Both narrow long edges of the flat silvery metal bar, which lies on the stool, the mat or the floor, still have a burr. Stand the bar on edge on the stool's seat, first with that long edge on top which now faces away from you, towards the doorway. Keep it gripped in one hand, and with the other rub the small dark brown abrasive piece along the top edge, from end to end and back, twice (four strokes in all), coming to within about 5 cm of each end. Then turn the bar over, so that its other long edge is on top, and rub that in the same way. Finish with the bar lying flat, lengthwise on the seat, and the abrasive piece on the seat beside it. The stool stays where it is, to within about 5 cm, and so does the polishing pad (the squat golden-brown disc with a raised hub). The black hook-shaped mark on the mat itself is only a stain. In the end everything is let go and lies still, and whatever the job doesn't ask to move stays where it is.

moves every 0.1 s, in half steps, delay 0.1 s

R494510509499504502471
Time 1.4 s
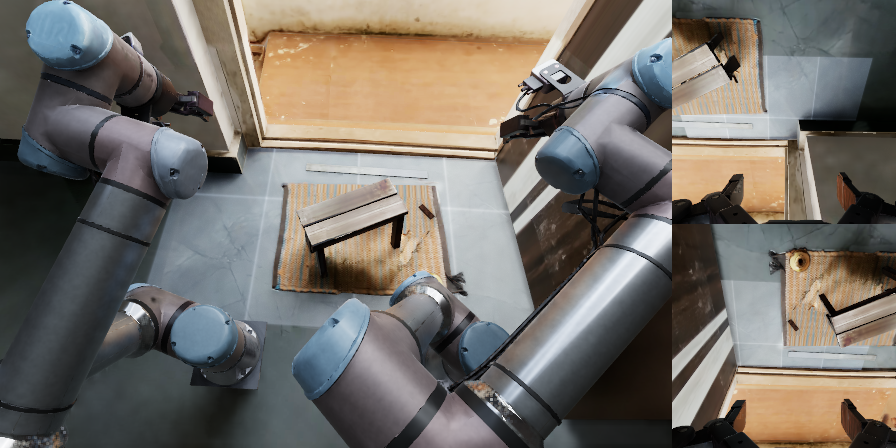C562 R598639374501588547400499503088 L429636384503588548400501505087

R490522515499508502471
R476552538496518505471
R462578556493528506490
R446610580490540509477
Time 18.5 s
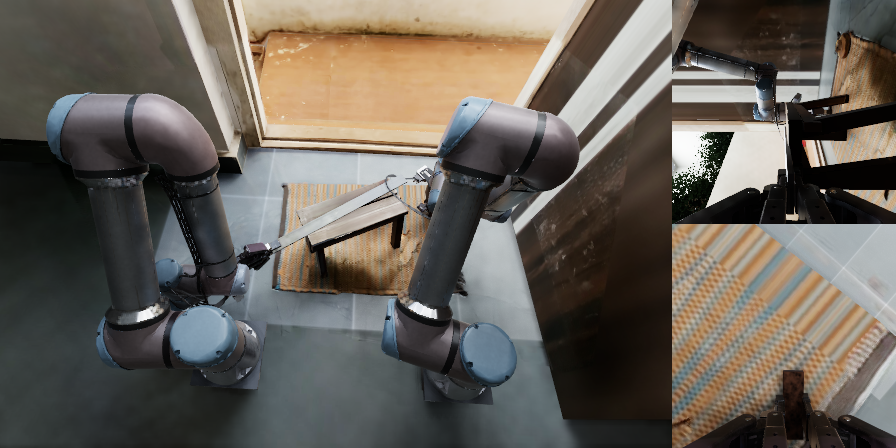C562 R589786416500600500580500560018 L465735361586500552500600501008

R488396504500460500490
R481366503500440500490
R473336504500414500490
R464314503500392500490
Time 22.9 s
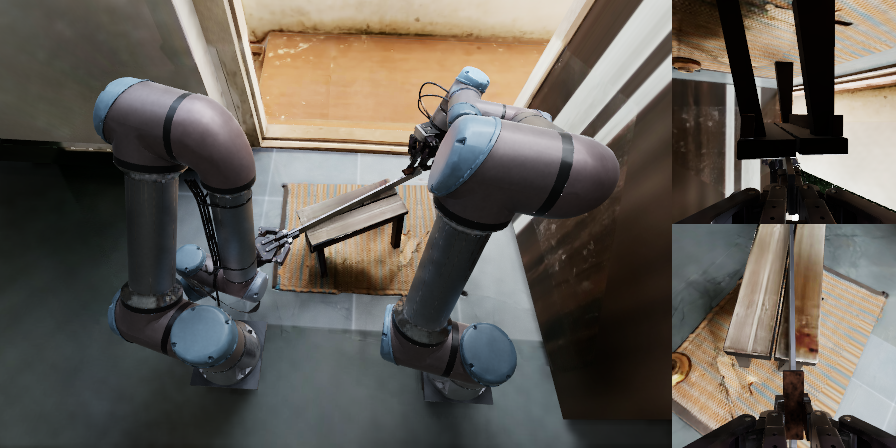C562 R560726416468593482450500587019 L478732369585500553447500585008

R324502396492500514490
R310500389492500514490
R301500383492500514490
R296500381492500514490
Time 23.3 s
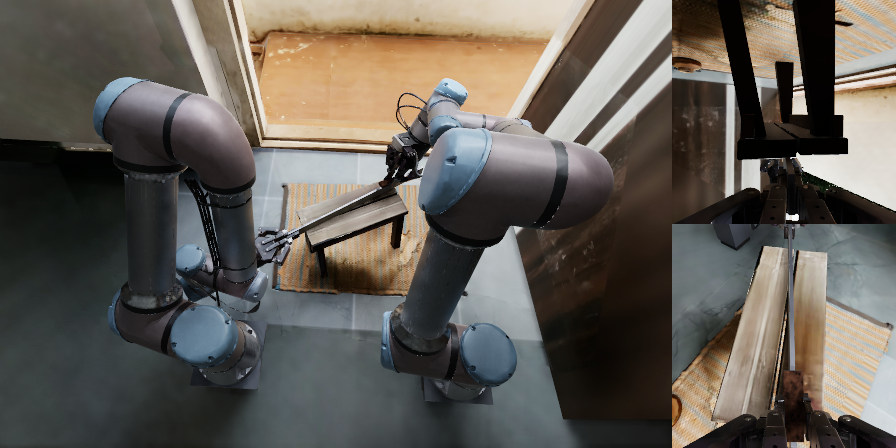C562 R539726404462590479450500587018 L478732369585500553447500585008

R295500378492500514490
R295500378492500514490
R295500378492500514490
R295500378490500513490
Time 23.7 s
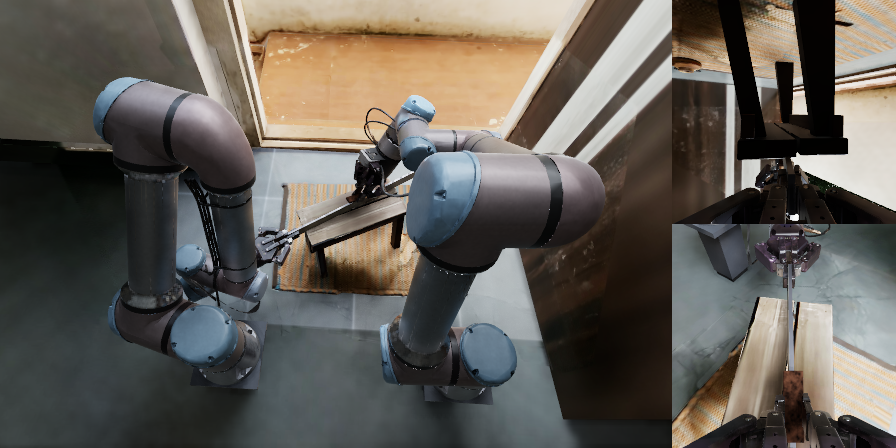C562 R515726390457587476450499587018 L478732369585500553447500585008

R295500378490500513490
R304500382490500513490
R314500388492500514490
R346500405492500514490
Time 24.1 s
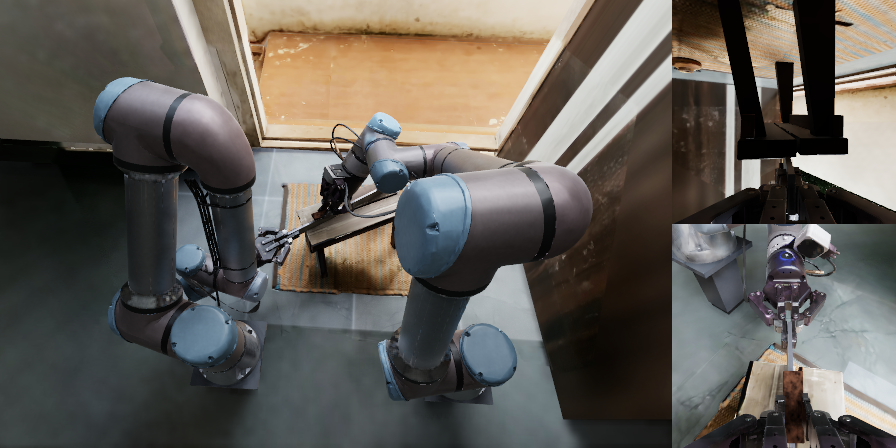C562 R491726377452584473450500587018 L478732369585500553447500585008

R374502421492498514490
R418504445511500478490
R451504467531500446490
R493504491549500412490
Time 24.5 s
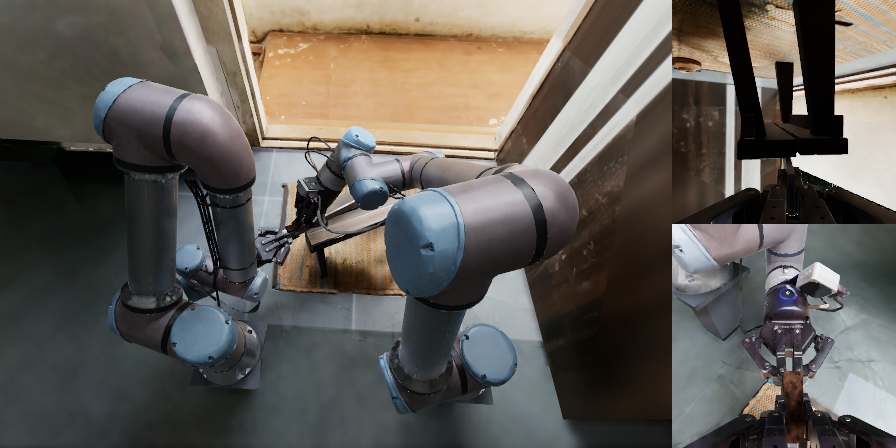C562 R477726368454584473450500587018 L478732369585500553447500585008

R523498513563500392490
R553494534556500410490
R573492549545500432490
R601492565531500454490
